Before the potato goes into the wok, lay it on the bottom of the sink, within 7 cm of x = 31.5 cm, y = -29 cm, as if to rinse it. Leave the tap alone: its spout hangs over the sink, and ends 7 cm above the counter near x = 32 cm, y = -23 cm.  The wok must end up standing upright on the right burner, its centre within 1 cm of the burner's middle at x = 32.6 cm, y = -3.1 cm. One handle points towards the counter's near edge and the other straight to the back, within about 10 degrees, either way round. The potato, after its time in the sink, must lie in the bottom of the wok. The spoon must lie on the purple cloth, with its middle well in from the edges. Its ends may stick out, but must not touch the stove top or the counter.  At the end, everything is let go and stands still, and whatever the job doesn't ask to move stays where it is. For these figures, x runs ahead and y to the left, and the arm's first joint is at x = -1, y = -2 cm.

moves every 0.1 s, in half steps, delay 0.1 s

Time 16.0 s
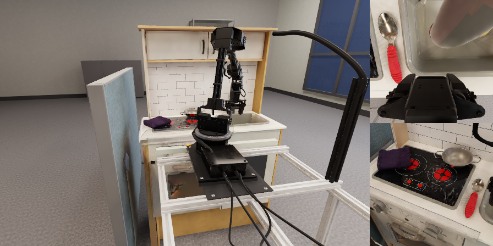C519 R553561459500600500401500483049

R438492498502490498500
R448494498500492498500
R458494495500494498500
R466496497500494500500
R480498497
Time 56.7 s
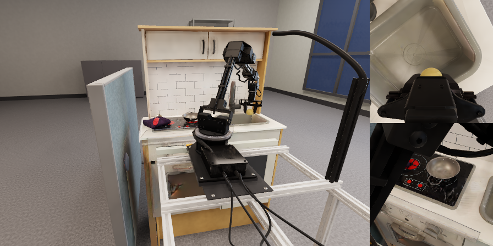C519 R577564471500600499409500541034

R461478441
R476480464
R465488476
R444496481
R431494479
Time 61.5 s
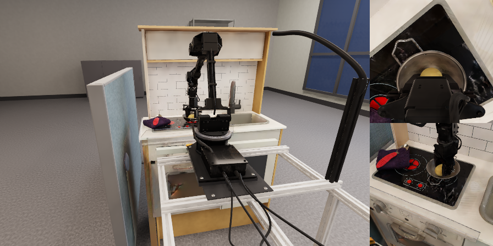C519 R506570471499600501409499543034

R500494500502500498512
R500476500500500500507
R500454500
R501424492
R502396488
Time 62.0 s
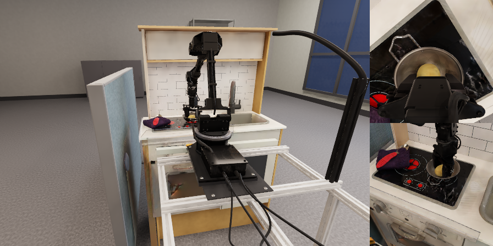C519 R507568469500600497410501543045

R502404486506500501500
R503426480506500501500
R502458488
R500480498
R500492498
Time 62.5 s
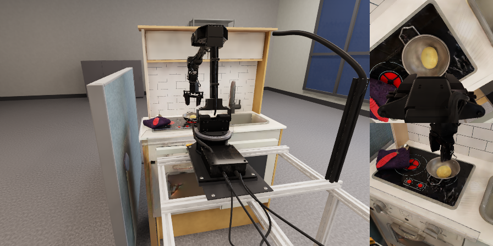C519 R507552466500600500409500542045

R500492498
R500492500
R498494500
hold
hold
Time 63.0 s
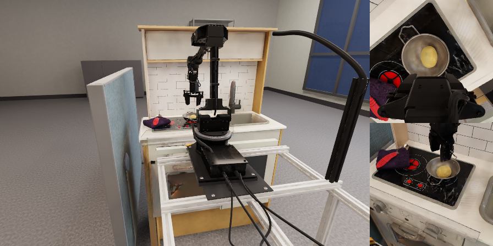C519 R507551465500600500409500542045

hold
hold
hold
hold
hold
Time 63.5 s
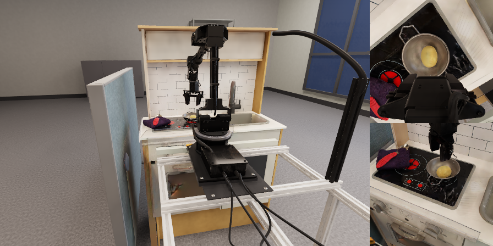C519 R507551465500600500409500542045

hold
hold
hold
hold
hold
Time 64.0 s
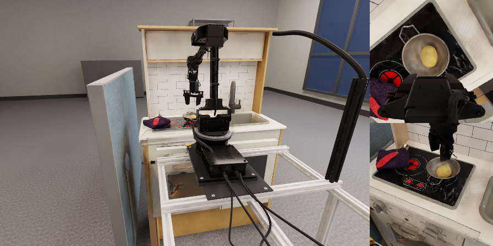C519 R507551465500600500409500542045

hold
hold
hold
hold
hold
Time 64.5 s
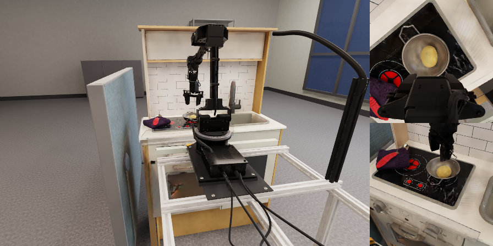C519 R507551465500600500409500542045

done
